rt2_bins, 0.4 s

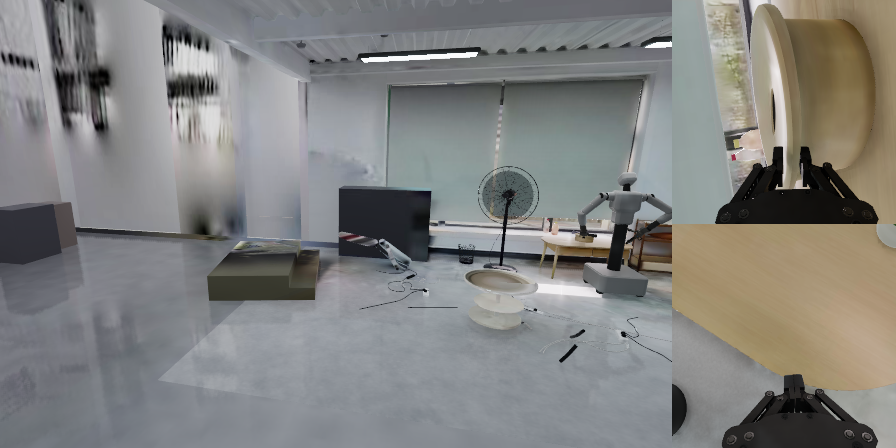R 211 -205 62, 51 36 -79, 58 -82 0, 0. L 417 185 90, 87 -39 -31, -28 13 -95, 15. Camera -4762 2376 1261, 95 21 -22, 22 -98 0

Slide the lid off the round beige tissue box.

0 146 163 129 131 127 142 255 111 139 128 127 127 128 255
